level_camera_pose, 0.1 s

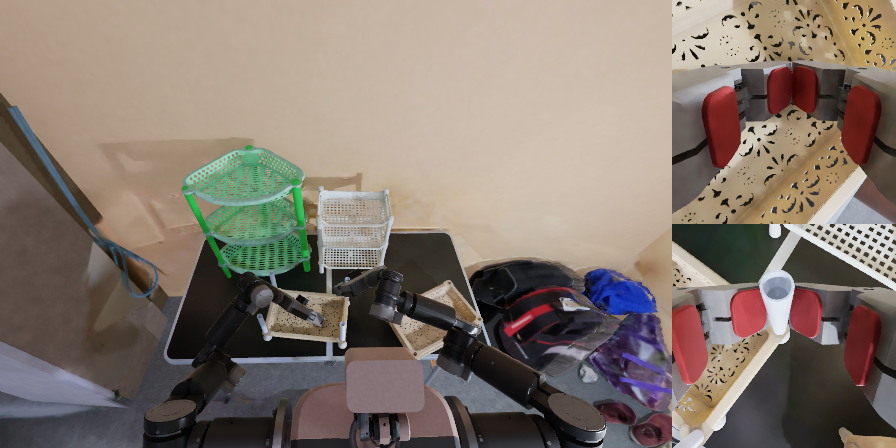R 43 1058 625, -26 86 45, 87 0 50, 9. L -61 1185 540, 51 86 9, 68 -33 -66, 8. Camera 1200, 0 75 67, 100 0 0
R511765406474586545587500550009 L485796385551586509568467434008

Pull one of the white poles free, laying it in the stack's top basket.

R510760407474585545587500550008 L484796385549586509569468435008
